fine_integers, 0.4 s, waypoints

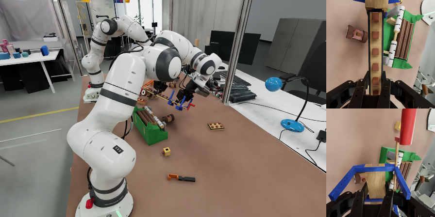R 467 -136 193, -57 15 -80, -80 -29 52, 42. L 387 51 182, -49 -25 -83, -77 -33 55, 32. Camera 53 -936 716, 30 79 -53, 93 -36 0
46659,-13627,19263,21895,-16973,-8382,4234,38670,5070,18245,21851,-14218,-3932,3223

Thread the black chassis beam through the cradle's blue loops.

46564,-13722,19288,21882,-16930,-8361,436,38380,6126,18711,21890,-14689,-4881,24
